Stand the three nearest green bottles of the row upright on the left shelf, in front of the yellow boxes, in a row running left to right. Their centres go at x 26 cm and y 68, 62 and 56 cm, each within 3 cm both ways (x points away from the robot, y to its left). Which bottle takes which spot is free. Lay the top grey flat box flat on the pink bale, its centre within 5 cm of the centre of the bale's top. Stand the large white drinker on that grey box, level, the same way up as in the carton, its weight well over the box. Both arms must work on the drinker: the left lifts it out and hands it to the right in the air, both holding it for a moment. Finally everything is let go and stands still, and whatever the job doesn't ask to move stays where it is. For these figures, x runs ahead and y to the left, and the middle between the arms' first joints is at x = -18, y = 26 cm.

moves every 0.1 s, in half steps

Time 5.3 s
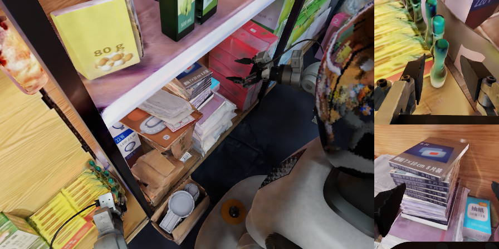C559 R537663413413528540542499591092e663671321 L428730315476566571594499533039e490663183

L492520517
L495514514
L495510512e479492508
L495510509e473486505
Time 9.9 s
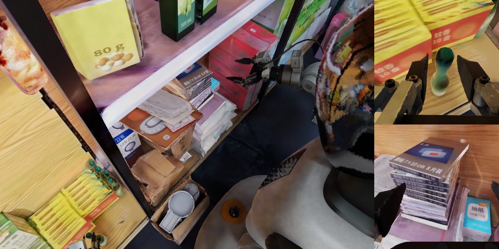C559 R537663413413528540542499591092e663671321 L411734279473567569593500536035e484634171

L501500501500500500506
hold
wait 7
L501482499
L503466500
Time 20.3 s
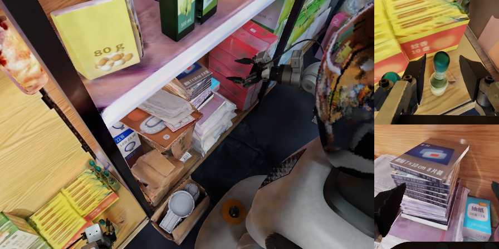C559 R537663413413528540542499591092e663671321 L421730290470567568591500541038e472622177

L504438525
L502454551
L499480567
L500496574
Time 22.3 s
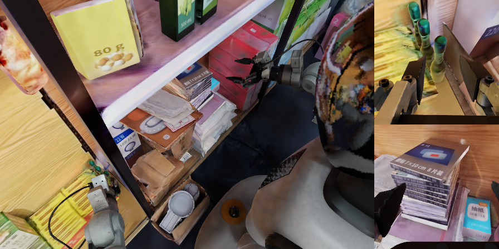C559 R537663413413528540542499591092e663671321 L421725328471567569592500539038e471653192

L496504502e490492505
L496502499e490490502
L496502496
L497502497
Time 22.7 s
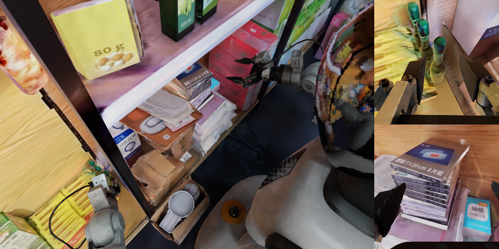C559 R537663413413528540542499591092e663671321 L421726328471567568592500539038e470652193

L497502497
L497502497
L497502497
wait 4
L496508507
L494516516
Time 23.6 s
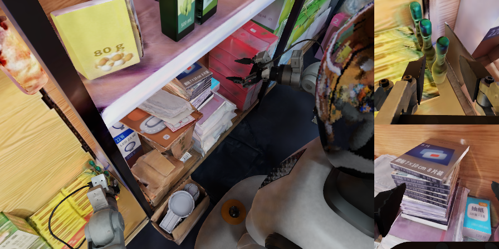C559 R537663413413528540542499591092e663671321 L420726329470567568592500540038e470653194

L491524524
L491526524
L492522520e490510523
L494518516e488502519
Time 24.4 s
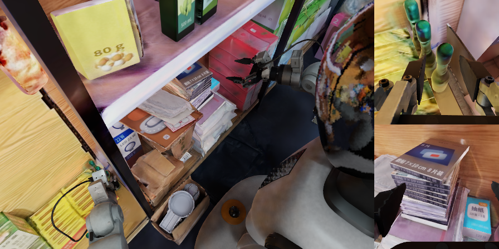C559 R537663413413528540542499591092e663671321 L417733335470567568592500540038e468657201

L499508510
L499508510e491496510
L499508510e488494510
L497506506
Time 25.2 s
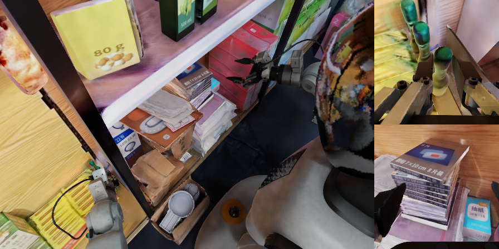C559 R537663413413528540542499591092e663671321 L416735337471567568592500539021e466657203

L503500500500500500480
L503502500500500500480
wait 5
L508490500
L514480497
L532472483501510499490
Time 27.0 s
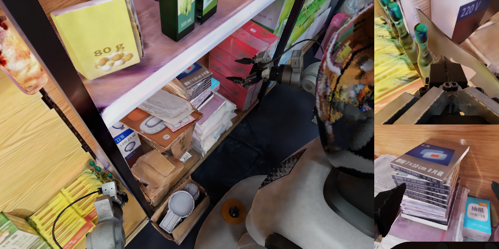C559 R537663413413528540542499591092e663671321 L430729323482567572597500524000e468643189

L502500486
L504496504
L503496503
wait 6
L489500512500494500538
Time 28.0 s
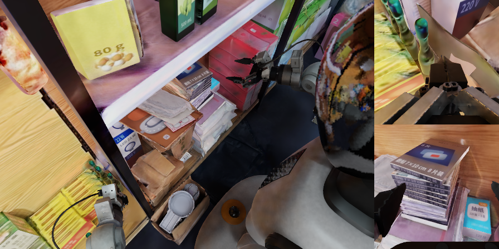C559 R537663413413528540542499591092e663671321 L431729322482567572597500524003e468642189

L478502521500490500538
L469502531501486499532
L462506530500484500514
L467504530501486501500
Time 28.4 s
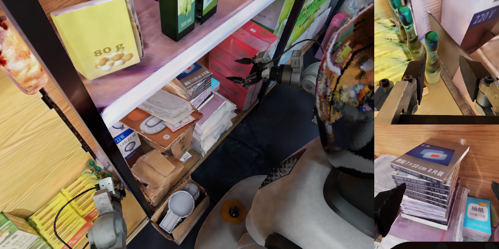C559 R537663413413528540542499591092e663671321 L426730328476567571595499533038e467648193

L477504519500490500500
L482508514500494500500
L484510515
L488512513
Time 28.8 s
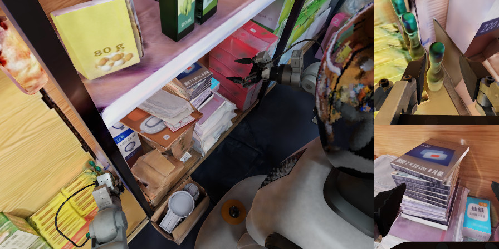C559 R537663413413528540542499591092e663671321 L423731332474566570593499536038e467652196

L489512509
L493512507
L493512507497498500500
L495510506
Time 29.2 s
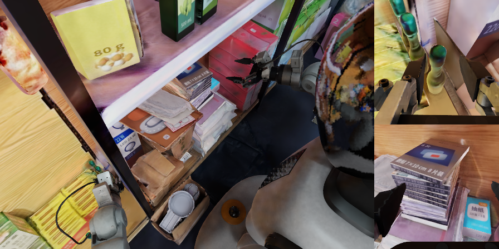C559 R537663413413528540542499591092e663671321 L422733334474567570593499536038e467654198

L492508506
L492510503
L496506502500498500463
L497504500500498500463
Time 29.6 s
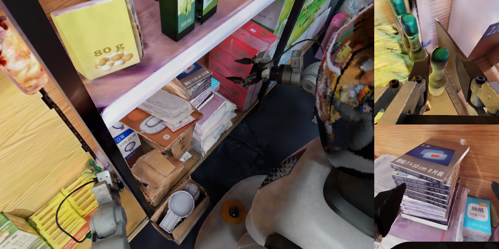C559 R537663413413528540542499591092e663671321 L421734335473567569593499537025e467655200

L500502500500500500472
L500502500500500500481
L500502500500500500481
L499502499500500500481
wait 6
L501492496
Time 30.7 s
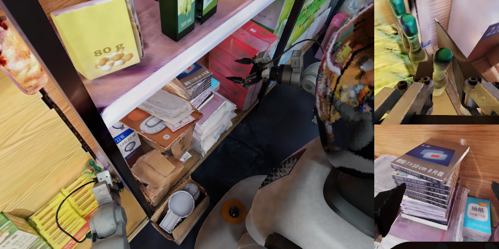C559 R537663413413528540542499591092e663671321 L421734335473567570593499537021e467655199

L504482490
L524472476500510500490
L543466468501520501490
L548476457501522501490
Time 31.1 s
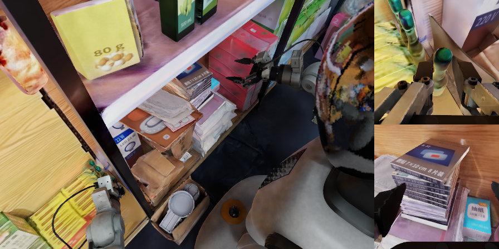C559 R537663413413528540542499591092e663671321 L426730328479567571596500529021e467647193

L553486454500520500490
L539494443500510500490
L526494439
L511498434501492499490
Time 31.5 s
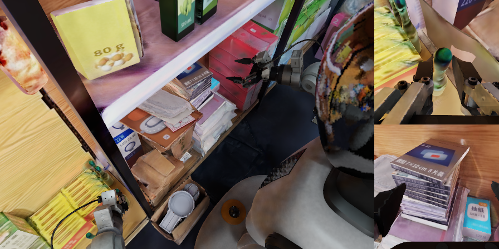C559 R537663413413528540542499591092e663671321 L432729315482567572597500525021e469636185

L503498443501488499490
L503498464500492500490
L503500473500492500490
L502502474501492499490
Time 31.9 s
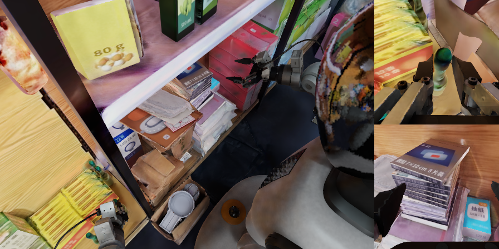C559 R537663413413528540542499591092e663671321 L431730306477567571595499531021e470629181

L503506473500494500490
L501504479501494501490
L502502486
L503504494
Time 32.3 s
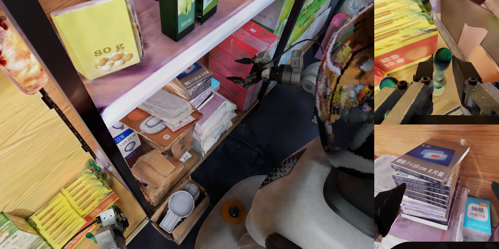C559 R537663413413528540542499591092e663671321 L431731302474567570594500535021e470626180

L500506500
L500510500
L501510499500498500490
L500510500
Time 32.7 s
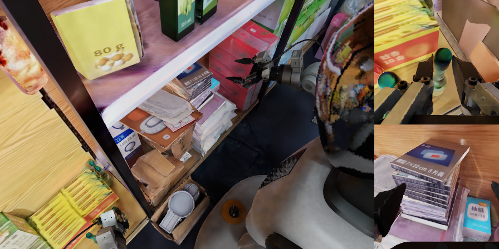C559 R537663413413528540542499591092e663671321 L431733301474567570594500535021e470627180

L501508501
L500502503501500499519
L500502500501500499519
L500502500500500500516
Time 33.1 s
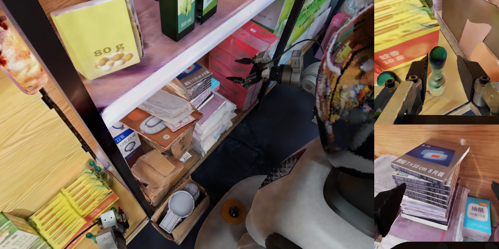C559 R537663413413528540542499591092e663671321 L431734301474566570594500535035e470628180

L501502501500500500506
hold
hold
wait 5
R494502497506500497460 L504484493
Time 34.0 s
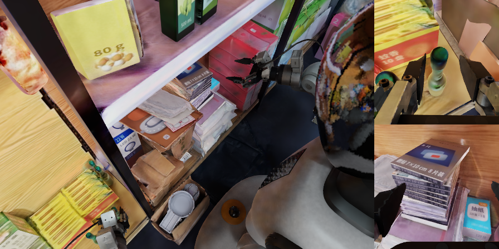C559 R537663413413528541542498591088e663671322 L431734301474567570594499535037e470627180

R488502495513498495460 L507468487
R478504485521496492460e529466519 L515450478500502500500
R472506483526496489475e535458527 L522438474500506500500
R476510478519494488487 L519450479
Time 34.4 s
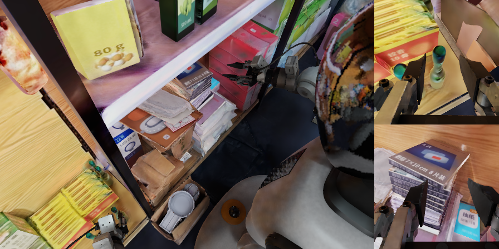C559 R533663412414527544540482590044e667666325 L433725296475567570594500534037e471614178

R474508478522494488494 L534466477496516499525
R468506482532494486500 L554476468494526497525
R461508472533492487500 L558484458493530499519
R461508472532492486500 L562492456491534498506
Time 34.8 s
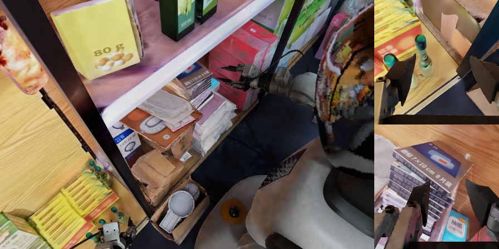C559 R527665409415525547534458584040e670662331 L443720289489570570599500516062e472601177

R462510473533492484500e511472553 L560494458491534498500
R461506475535492486500e507474558 L558494458492534500500
R461510472533492484500 L565502467490536499500
R462508473533494484500 L567508477490536499500e493484510
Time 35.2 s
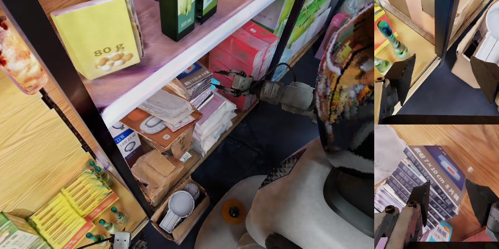C559 R520666405416522550525434571040e670658342 L456720281507575566599500490062e472595178

R461506475535494486500 L565518497492536500500e489512506
R461508475533492487500 L563526511493536502500
R462510476533492484500 L562530521493536502500
R464512477533494484500 L558532523493534502500
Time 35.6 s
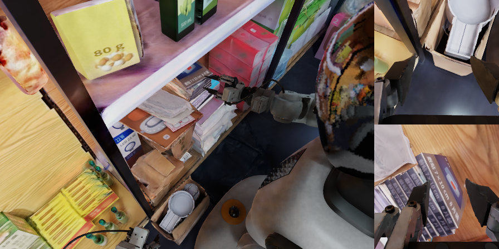C559 R513667401416518552514415552040e667657353 L469727282522580556593500464062e471603178

R464508477532494486500 L552530526494532503500
R468510482528494487500e471520525 L545526522494528503500
R477506487521496492500e479526505 L531514520497520500500
R478508488519498491500 L522510515499514501500
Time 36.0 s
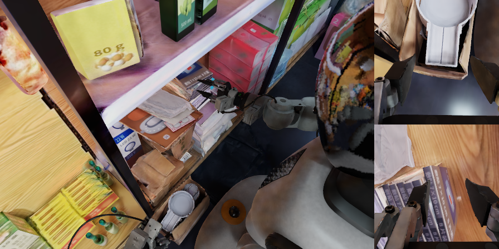C559 R507668398416514552505406534040e662660359 L478732285531582548585499447062e471617177

R474508487525496488500 L515510511497510503500
R475506485522496491500e477528498 L516506509499510501500
R481508491515496492500e484536479 L509500508
R486508492511498494500 L502496504
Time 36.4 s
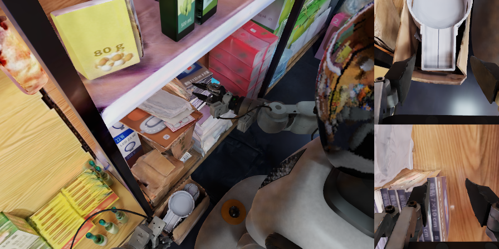C559 R503669395415512552498402520040e657665359 L480734286532583546582499443062e471621178

R487502496513500495500 L499496501
R487504493510498495500e486528477
R487504493510498495500e490534464
R496504499506500497500
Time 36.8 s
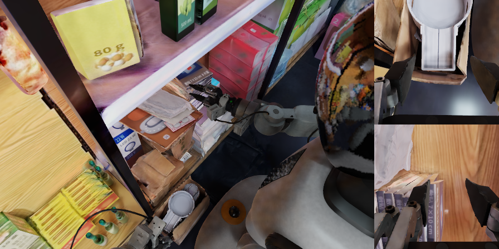C559 R501669394415511552494401512040e655669356 L480734286532583546582499443062e471621178

R494504497506500497500
R493502496508498497500e490526466
R494504497e493526466
R502506504
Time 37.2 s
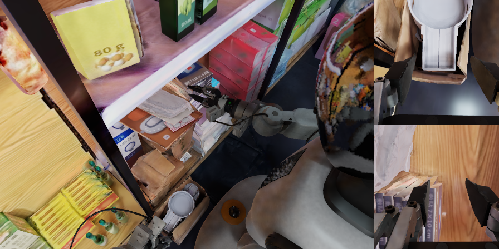C559 R500670393415510551493401508040e654673352 L480733287532583546582500443062e471621178

hold
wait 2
R493500507
R485500513
R469498528e460540485
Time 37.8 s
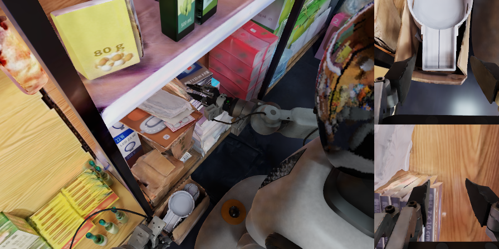C559 R497670395415511551492401508040e652674352 L480733287532583546582500443062e471621178

R459500539e447548484
R478498542
R497498533
R512500522
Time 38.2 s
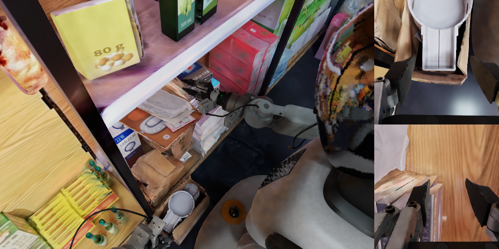C559 R494670402415510552493401508040e647679350 L480733287532583546582500443062e471621178

R522498520e516496485
R526502516e520494481
R528500514
R532498486
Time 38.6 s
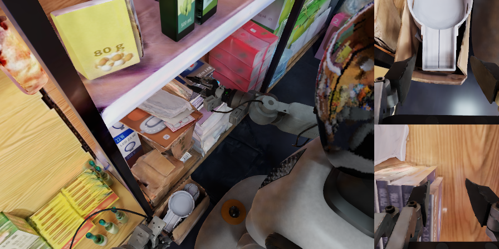C559 R499670404415510552493401508040e651677347 L480733287532583546582500443062e471621178

R539498460
R547502470501498501500
R555506493503498503500
R556512524503498503500
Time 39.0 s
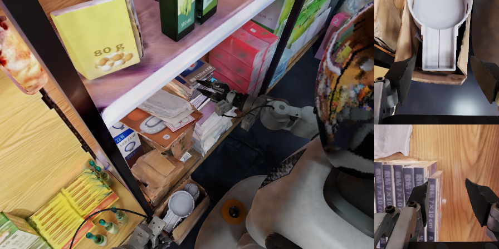C559 R509671401414508551495400507040e661669342 L480733287532583546582500443062e471621178

R553514540502496504500
R556516554504496504500
R556520554504496504500
R556520554
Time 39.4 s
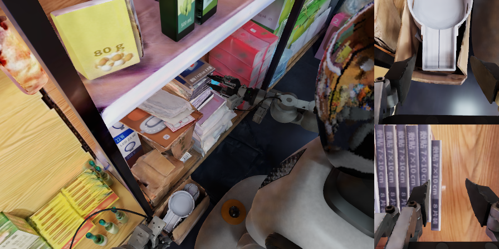C559 R519673410412503548499400504040e669662339 L480733287532583546582500443062e471621178

R552518550503498503500
R534510534
R530514530
R524506524500498503500
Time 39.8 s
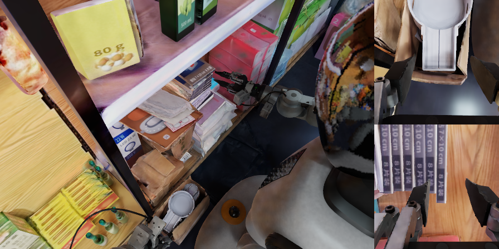C559 R526675417411501546501400503040e671658338 L480733287532583546582500443062e471621178

R524506524
R521508522501500501500
R516504515
R513504512
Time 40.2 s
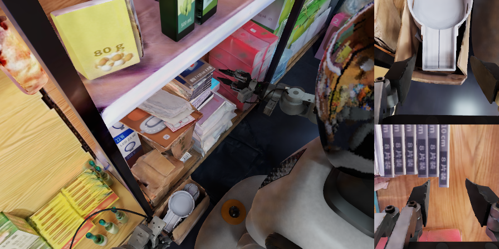C559 R530676420411500546502400502040e672657338 L480733287532583546582500443062e471621178

R512502511501498501500
R510502512
R512504514
R510502509
